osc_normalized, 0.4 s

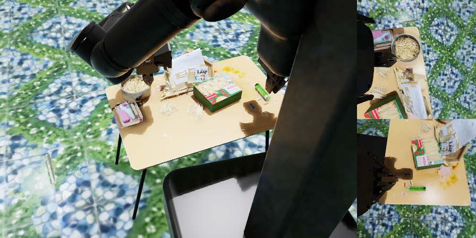R 248 -159 95, 9 18 -98, 2 -98 -17, 14. L 446 220 89, 25 -6 -97, -19 -98 1, 0. Camera -457 447 835, 66 -25 -71, -36 -93 0

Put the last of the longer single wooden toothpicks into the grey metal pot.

[0.000, 0.000, 0.000, 0.000, 0.000, 0.000, 0.75, 0.243, 0.141, -0.137, -0.007, -0.079, -0.005, 1.00]
